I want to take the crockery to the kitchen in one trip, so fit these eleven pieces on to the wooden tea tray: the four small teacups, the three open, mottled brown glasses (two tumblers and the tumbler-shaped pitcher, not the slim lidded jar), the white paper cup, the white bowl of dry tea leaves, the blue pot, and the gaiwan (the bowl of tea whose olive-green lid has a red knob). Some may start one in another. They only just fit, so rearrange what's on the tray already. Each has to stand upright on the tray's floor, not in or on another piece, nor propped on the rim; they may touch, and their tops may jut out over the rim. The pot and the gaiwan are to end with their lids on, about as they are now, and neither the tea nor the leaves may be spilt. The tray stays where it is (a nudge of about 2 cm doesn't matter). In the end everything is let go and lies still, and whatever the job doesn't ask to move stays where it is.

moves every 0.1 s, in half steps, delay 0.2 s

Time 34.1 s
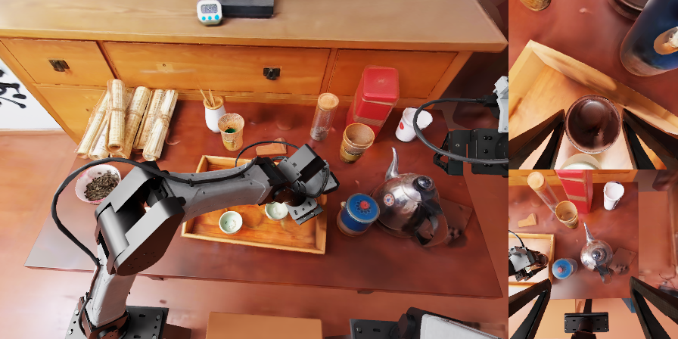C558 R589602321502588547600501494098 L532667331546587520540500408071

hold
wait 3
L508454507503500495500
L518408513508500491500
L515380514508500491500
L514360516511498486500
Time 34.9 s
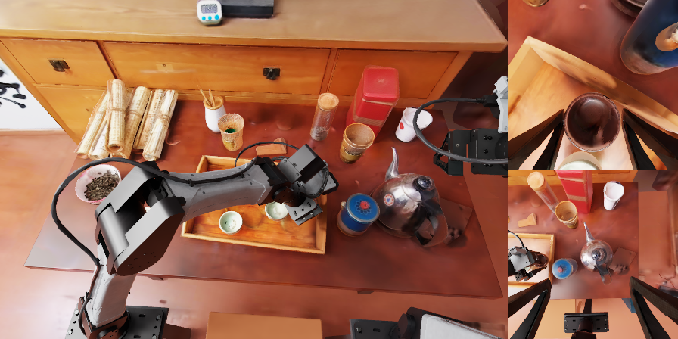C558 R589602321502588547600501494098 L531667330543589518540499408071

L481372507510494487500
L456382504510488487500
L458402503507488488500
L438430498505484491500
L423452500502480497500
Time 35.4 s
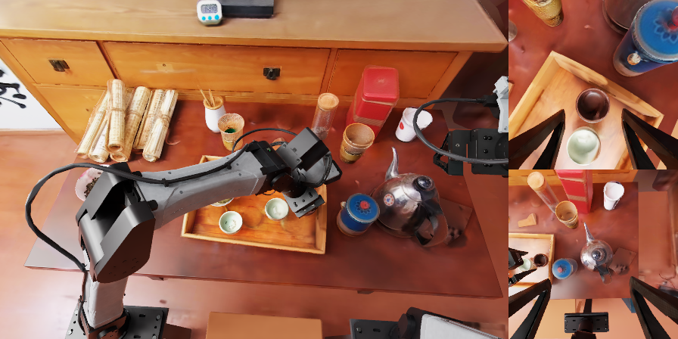C558 R589602321502588547600501494098 L528650329545587521543500410071

L425460501502482497500
L423452503505480496500
L418452497505478496500
L427456497505480496500
L422458497503480495500
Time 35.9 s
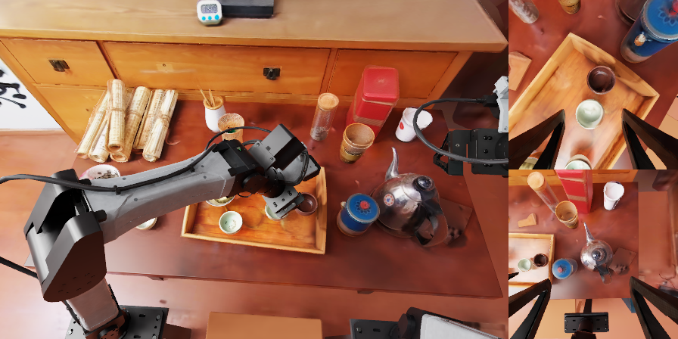C558 R589602321502588547600501494098 L514647327541588525552500415071

L416462496503478495500
L422466497502480497500
L422464497505480496500
L419466495504480498500
L424470494504482498500
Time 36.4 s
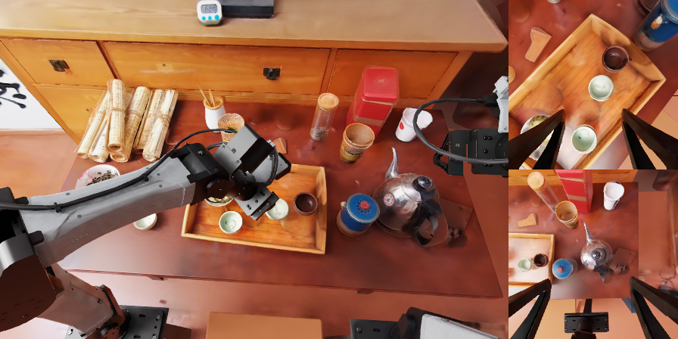C558 R589602321502588547600501494098 L499644326538588529562499421071

L425472496505480496500
L417478494504478498500
L427484493504480498500
L426486495504480498500
L420494493504480498500
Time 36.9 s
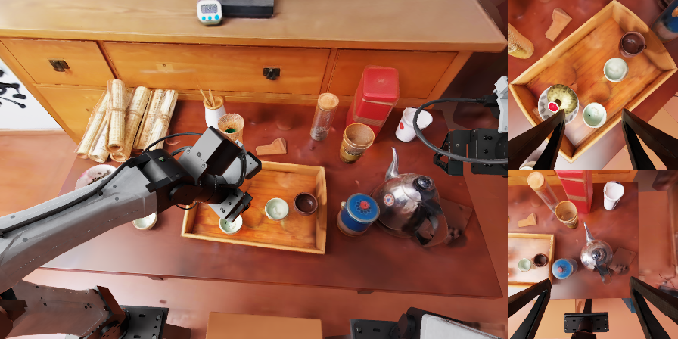C558 R589602321502588547600501494098 L484642323533588534571500430071

L429496494504482498500
L430502492504482498500
L432510492504484498500
L438510495504486498500
L458514500504490498500
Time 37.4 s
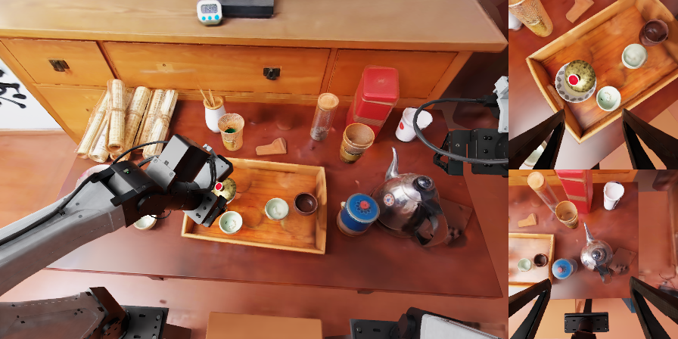C558 R589602321502588547600501494098 L470645321529588537579500439071

L473516502505494496500
L481518500504496498500
L489514503
L498508508507500497500
L499506509507500497500
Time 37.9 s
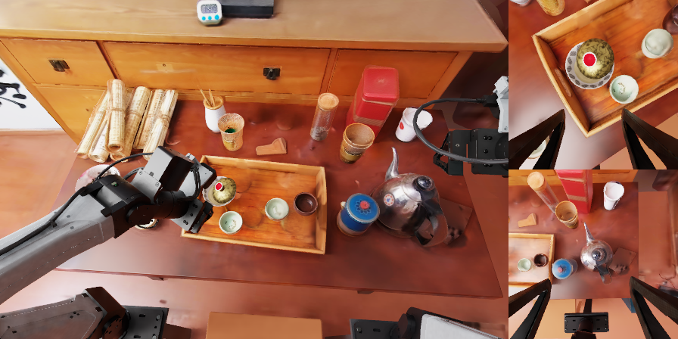C558 R589602321502588547600501494098 L464651321527589538582500443071

L498510508
L499512509
L499514509
L498516508
L497510505
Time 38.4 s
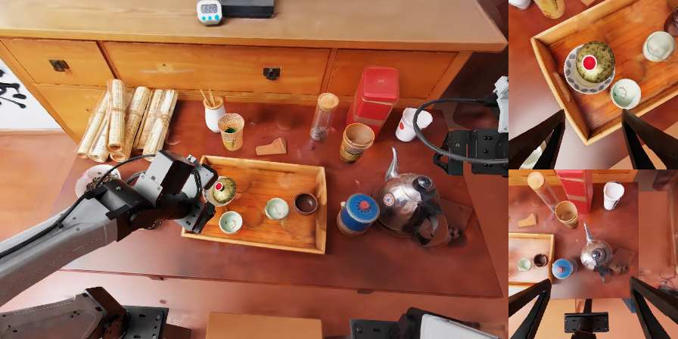C558 R589602321502588547600501494098 L465653322528587540582499443071

L495504504
L495500504
L495500504
L495500504
L493500503
L493500503
L493500503
L496498502
L496498502
L496498502
L496498502
L496498502
L498498503
L498496503
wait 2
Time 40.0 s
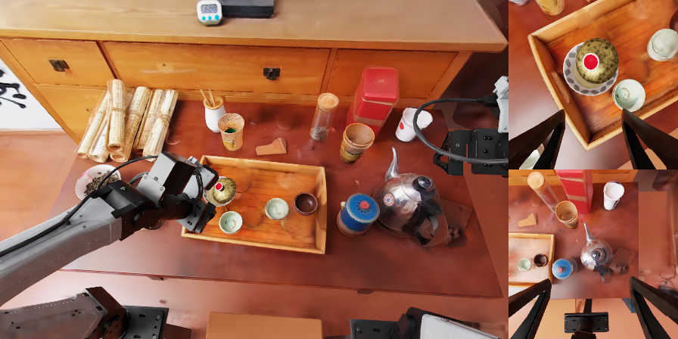C558 R589602321502588547600501494098 L465655323528587540583500444071

hold
hold
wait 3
L498500503500500500527
L497500505500500500527
L504506512500500500513
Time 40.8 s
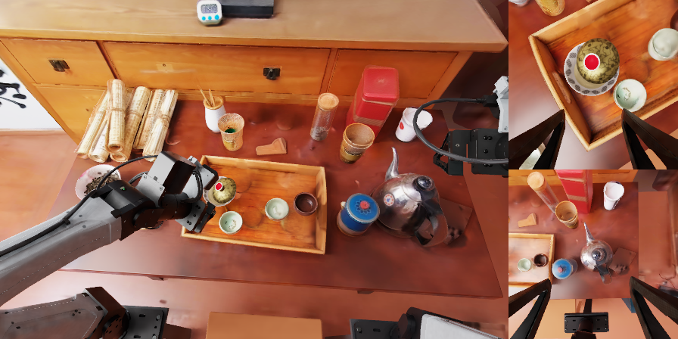C558 R589602321502588547600501494098 L465655323527587540583500444085

L512512519
L515516521
L515516521
L518510525
L520506529
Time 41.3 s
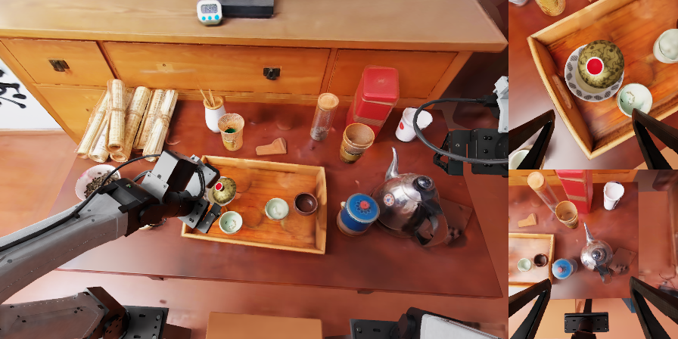C558 R589602321502588547600501494098 L465658326527588540583501444097

L523502531
L526496534
L525494536
L526496534
L526498534
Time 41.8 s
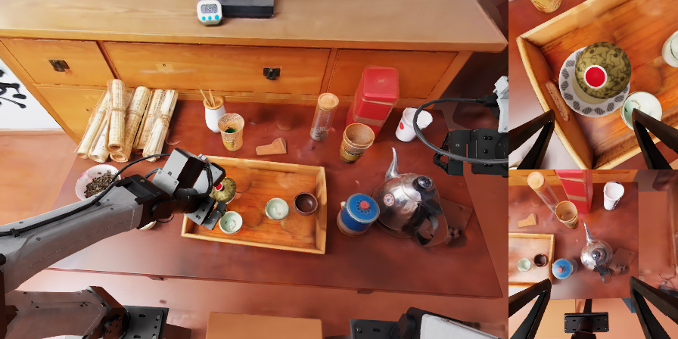C558 R589602321502588547600501494098 L468662329526588539583501444097

L526498534
L520494529
L521492527
L521492527
L522494530
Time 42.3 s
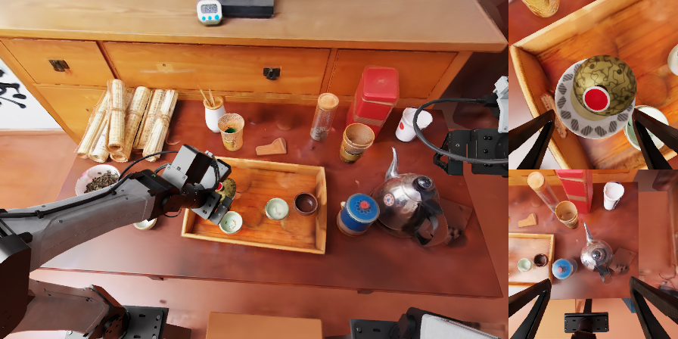C558 R589602321502588547600501494098 L470664333526588539583501444097

L519494523
L519492523
L519492526
L520492529
L519492523
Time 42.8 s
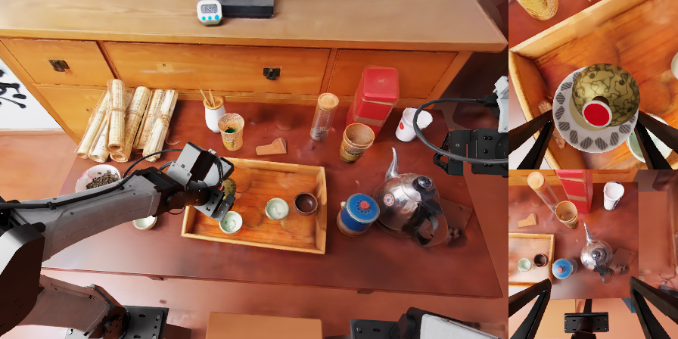C558 R589602321502588547600501494098 L472665335526588539583501444097

L515490518
L513488517
L513486517
L514486516
L514488516
L512488514
L512488514
L512488514
L512488514
L512488514
L512492512
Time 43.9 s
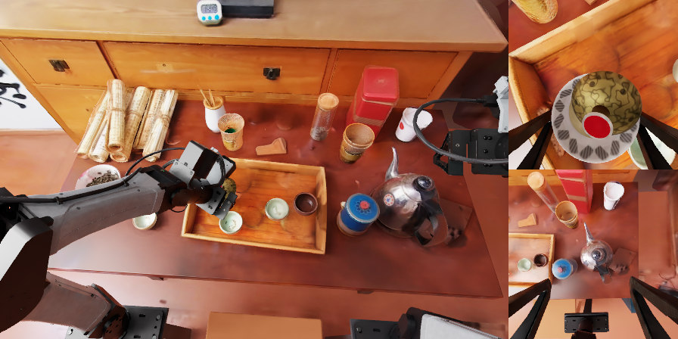C558 R589602321502588547600501494098 L473665337526588540583501444097

L508496507
L503498502
hold
L503498502
L503498502
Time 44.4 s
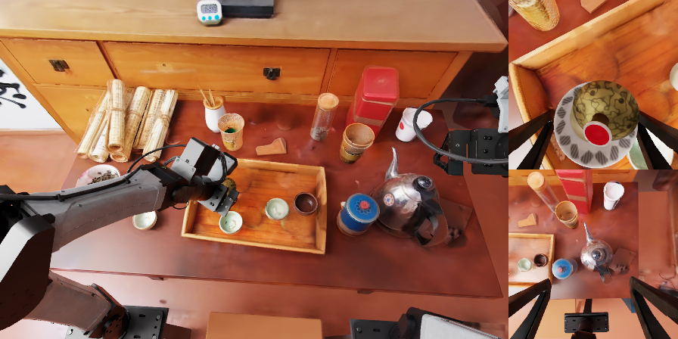C558 R589602321502588547600501494098 L474664338527587540583501444097

L503498502
L503498502
L503498502
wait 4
L501500498501500498495
L501500498501500498495
L499502497498500499494
L499502495498500499494
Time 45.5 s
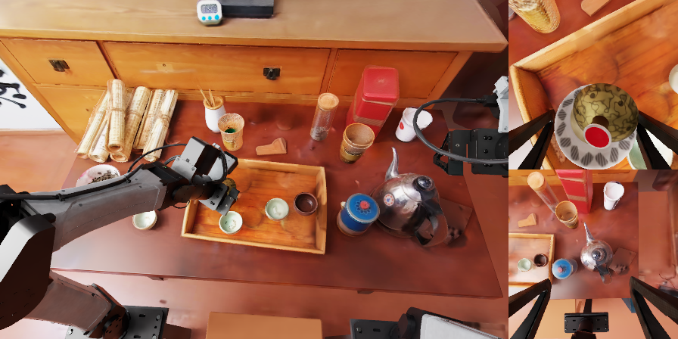C558 R589602321502588547600501494098 L474664339528587541583501444093

L498502496500500500494
L495502497499498502494
L495504497499498502494
L497502498499498502495
L495502497499498502495
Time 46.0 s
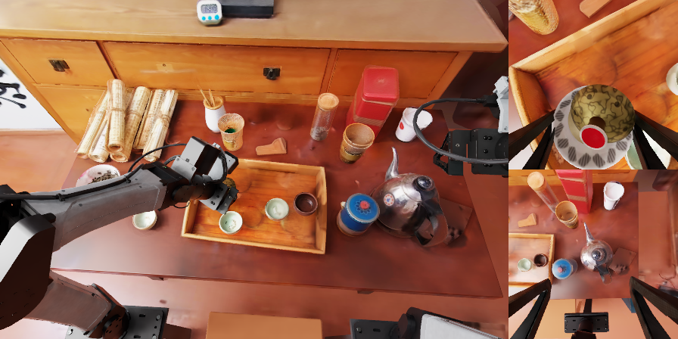C558 R589602321502588547600501494098 L475664339528587541582500443088

L505464510505500499507
L516424524511500493500
L517396522512500491500
L517380515512502491500
L521386492511506493500
L530394478511510493500
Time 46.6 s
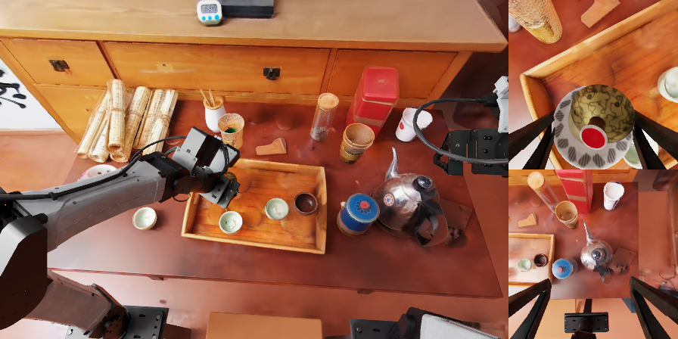C558 R589602321502588547600501494098 L476656340528588539582500443088

L543418460510516495500
L549436450508520495500
L553458443508522495500
L554470439508524495500
L546474444507520497500
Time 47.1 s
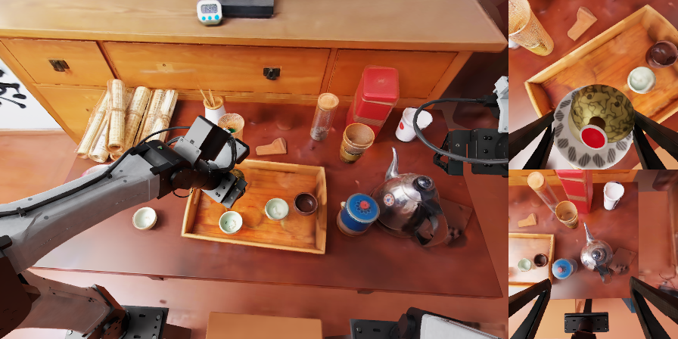C558 R589602321502588547600501494098 L483646333532588536575500434088

L543486442505520499500
L542498439504522498500
L534502444503518499500
L527518448502516501500
L519528453502514501500
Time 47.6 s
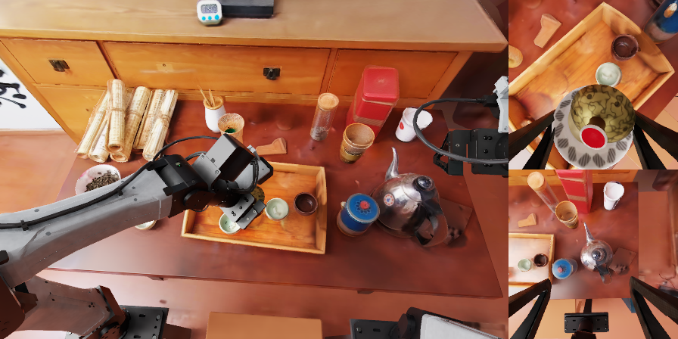C558 R589602321502588547600501494098 L495646321538587531563500423088

L510528464501510503500
L500536477500506504500
L500538488
L496544491
L493542489497502505500
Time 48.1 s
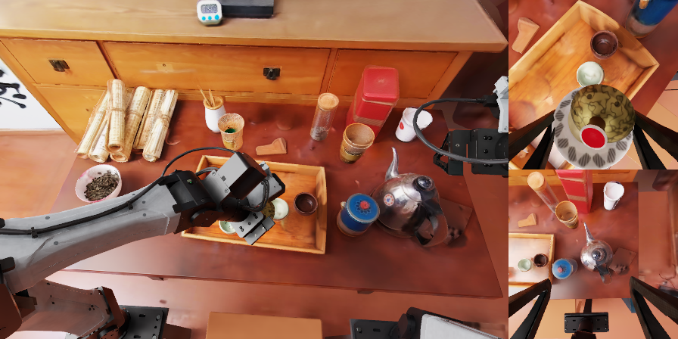C558 R589602321502588547600501494098 L500649317542586529558500419088

L493534489
L495528492
L497528493
L497530493
L495530492
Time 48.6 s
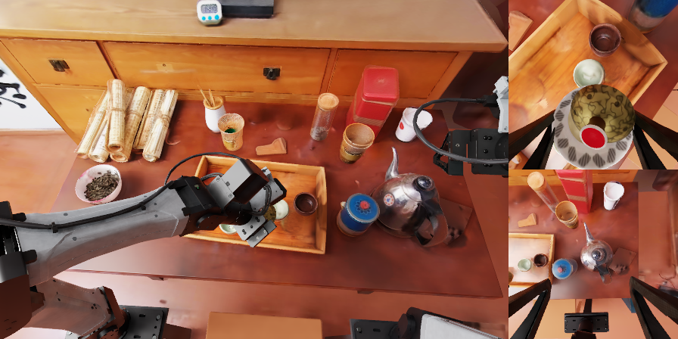C558 R589602321502588547600501494098 L500654317541587529558500418088

L494526491
L492520490
L490514489
L490512489
L490512489
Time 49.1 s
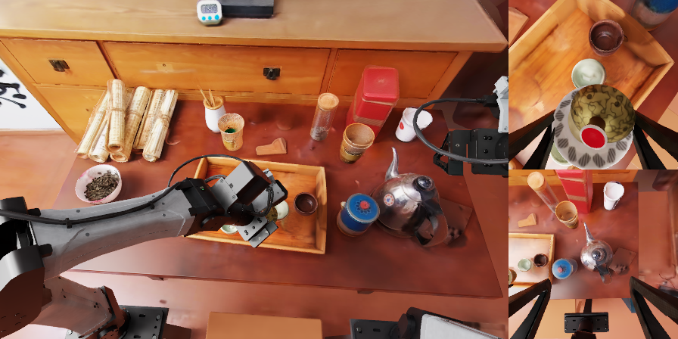C558 R589602321502588547600501494098 L501657317541587528558500418088

L490512489
L490512489
L494508491
L498500496
L500496500
L500494500
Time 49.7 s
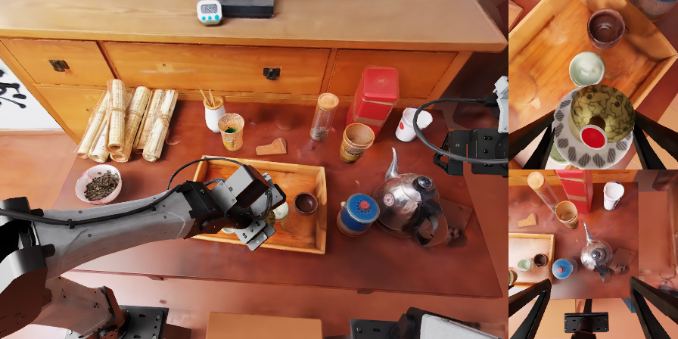C558 R589602321502588547600501494098 L500659316539588527557500418088

L500494500
L500494500
L500494500
L500494500
L500494500
L500494500
L500496500
L500496500
L500496500
L500494500
L500494500
L500494500
L500494500
L500494500
L502494501
L502496501
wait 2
L502506501
L503514499
L501520498
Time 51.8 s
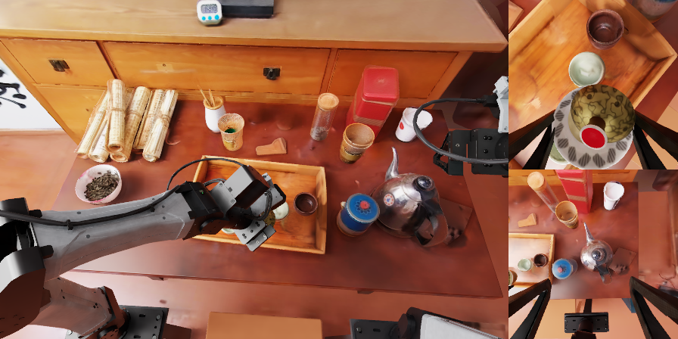C558 R589602321502588547600501494098 L500659316540587528557500418088

L499524497
L498526499
L497528501
L497532501497498505500
L497530501497498505500
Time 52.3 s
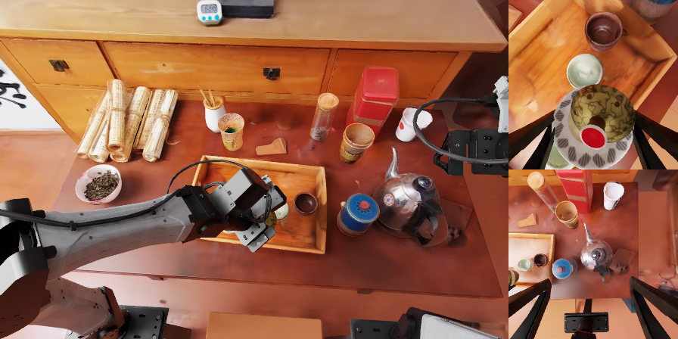C558 R589602321502588547600501494098 L501660316542586529557500418088

L496528500496498507500
L496528500496498507500
L496528500496498507500
L496528500496498507500
L494528499495498509500
L497528498495498509500
L497520498496498507500
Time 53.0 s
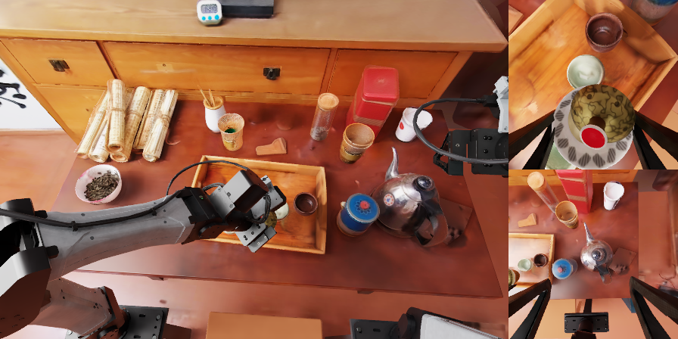C558 R589602321502588547600501494098 L501661316542586529557500418088

L498514499
L497512501
L497512501
L497512501
L497512501
L497512501
L497510501
hold
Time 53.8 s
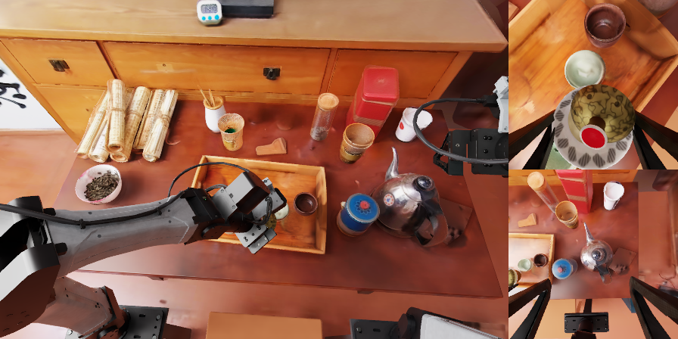C558 R589602321502588547600501494098 L500663316540587528557501418088

hold
hold
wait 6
L502500501500500500514
L502500501500500500510
L502498501501500498506
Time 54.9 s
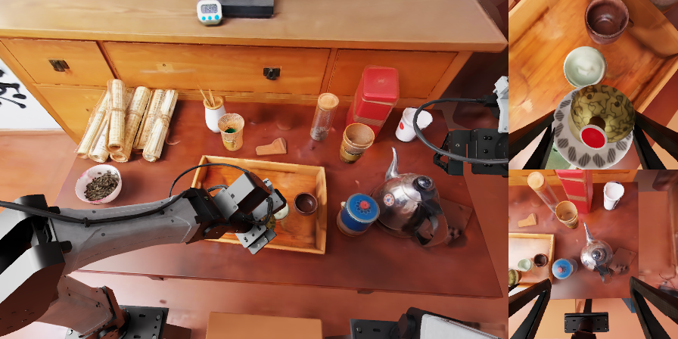C558 R589602321502588547600501494098 L500664316539588528558500418091

hold
hold
hold
hold
hold
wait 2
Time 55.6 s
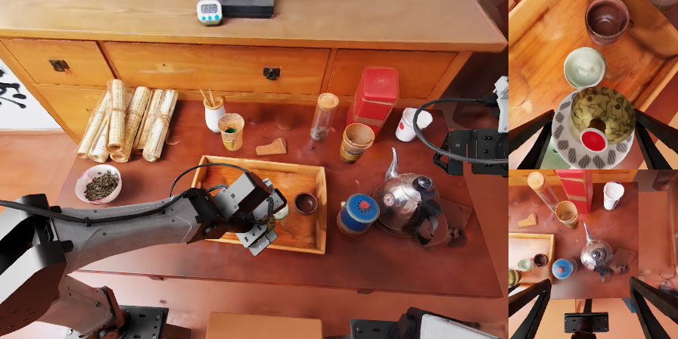C558 R589602321502588547600501494098 L501664316539587528558500418097

L509454508503500495500
L521408515506500490500
L521378515509500489500
L516364512510500487500
L489384507505496491500
L470406503503492495500
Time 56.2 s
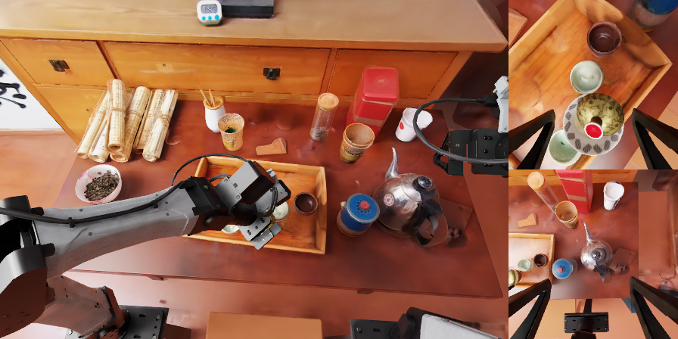C558 R589602321502588547600501494098 L502651317540587529558501418097

L445434502499484497500
L428448507499476497500
L445462509502480497500
L440482506501478498500
L425506501495476504500
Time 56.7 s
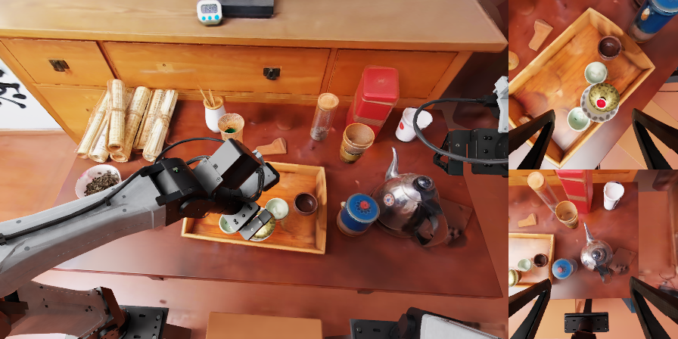C558 R589602321502588547600501494098 L494638318539586533565500424097

L419516498492476505500
L418520497492474505500
L414524495492472505500
L423524493494476506500
L420524493494476506500
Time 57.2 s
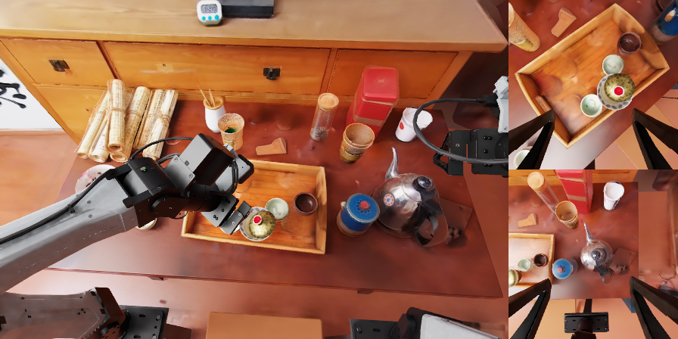C558 R589602321502588547600501494098 L480639319532588536576499435097

L415528493494474506500
L423528493494476506500
L421526494493476503500
L414526495493472503500
L428522491493478503500
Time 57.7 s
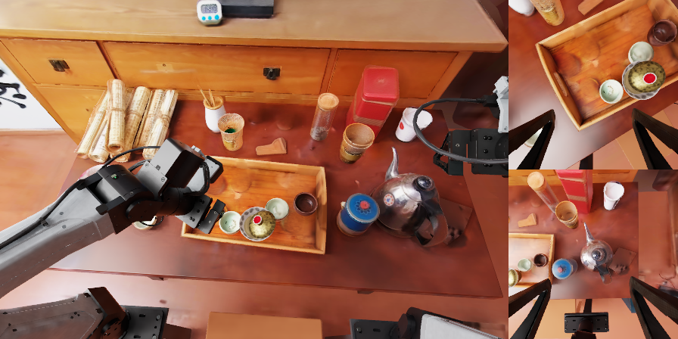C558 R589602321502588547600501494098 L466642319524589539586499448097

L429522490493478503500
L422524490493476503500
L433524487493480503500
L433522487492480502500
L425526489492478502500
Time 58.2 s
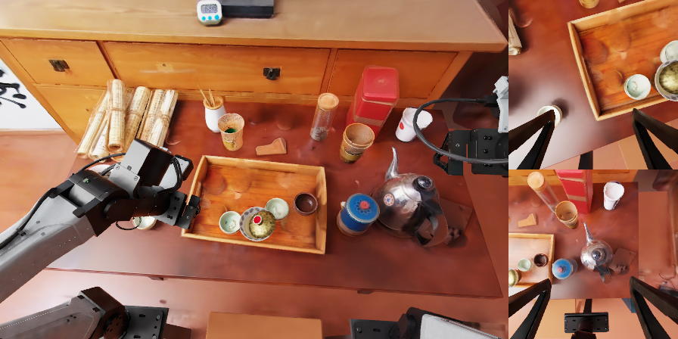C558 R589602321502588547600501494098 L451645320516590541594499466097

L438524486492484502500
L439526484492486502500
L434528486492484502500
L444526485492488502500
L448534485492488502500
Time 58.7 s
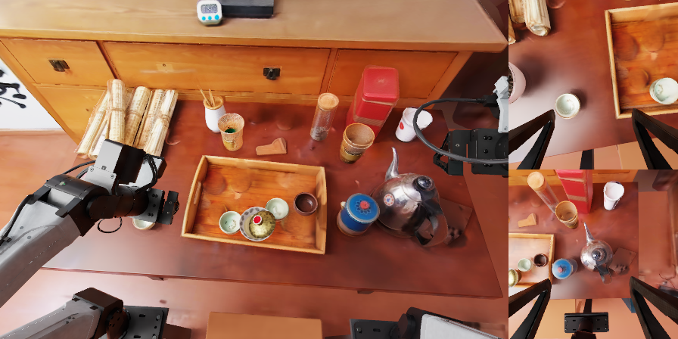C558 R589602321502588547600501494098 L437648321507591541599500484097

L448538485493490500500
L456536485493490500500
L472540488494496499500
L485542491
L488546488494502499500
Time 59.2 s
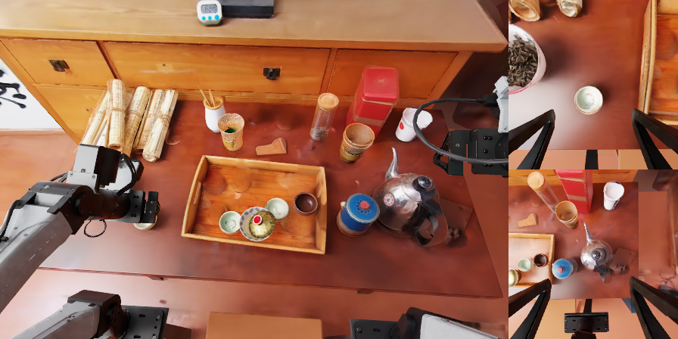C558 R589602321502588547600501494098 L426652321501592540600501496097

L497544489494504499500
L502540492494504499500
L502538492492504498500
L502536492491504499500
L502534492491504499500
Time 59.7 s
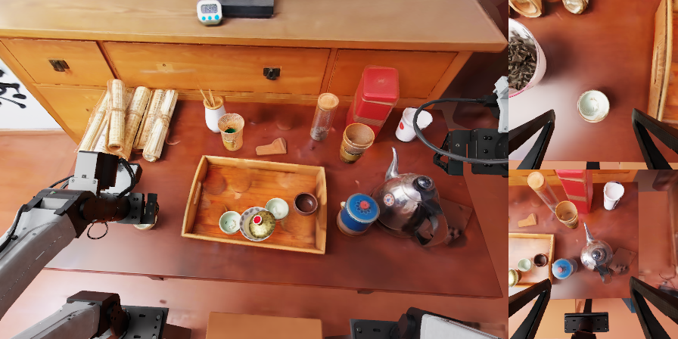C558 R589602321502588547600501494098 L425657323501591541600501497097

L502534492494504499500
L503534490494504499500
L501528487494504499500
L502522485491504499500
L502518485494504499500
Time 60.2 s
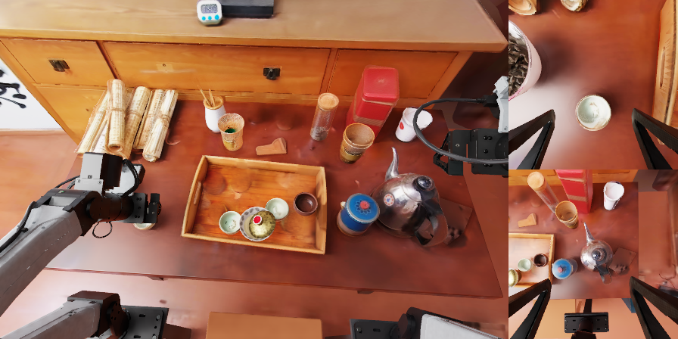C558 R589602321502588547600501494098 L425661324501591541600501497097

L502518485494504499500
L502516485494504499500
L502516485494504499500
L501516487494504499500
L502516485494504499500
L502516485494504499500
L501516487494504499500
L501516487494504499500
L502516485494504499500
L502516485494504499500
L501516487494504499500
L501516487494504499500
L502516485494504499500
L502516485494504499500
L502516485494504499500
L502516485494504499500
L502516485494504499500
L502514489496504500500
L501508494
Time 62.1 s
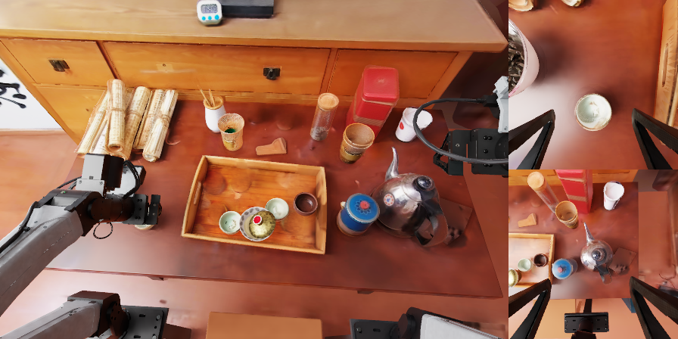C558 R589602321502588547600501494098 L425662323501592539600501496097

L500504496
L501504498
L501504498
L498506499498500499481
L497508501497500498481
